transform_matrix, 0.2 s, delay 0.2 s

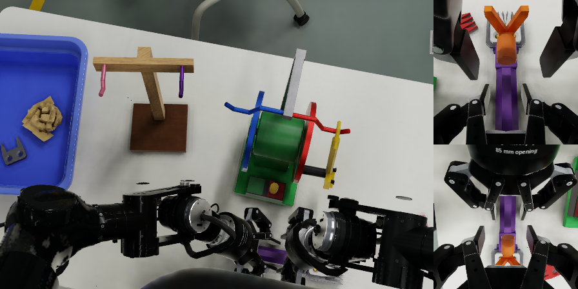R 253 -54 72, -2 18 -98, 100 7 0, 61. L 256 -35 17, 3 -65 -76, -100 -5 0, 48. Camera 78 32 1034, 35 9 -93, 25 -97 0
right matrix: -0.071 0.997 -0.016 0.253 0.980 0.072 0.183 -0.054 0.184 -0.002 -0.983 0.072; gripper: 0.061
left matrix: 0.040 -0.999 0.033 0.256 -0.761 -0.052 -0.647 -0.035 0.648 0.001 -0.762 0.017; gripper: 0.048

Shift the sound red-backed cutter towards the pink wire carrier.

right matrix: -0.070 0.997 -0.014 0.255 0.981 0.071 0.180 -0.060 0.180 -0.001 -0.984 0.077; gripper: 0.062
left matrix: 0.040 -0.999 0.031 0.256 -0.761 -0.051 -0.647 -0.033 0.648 0.002 -0.762 0.022
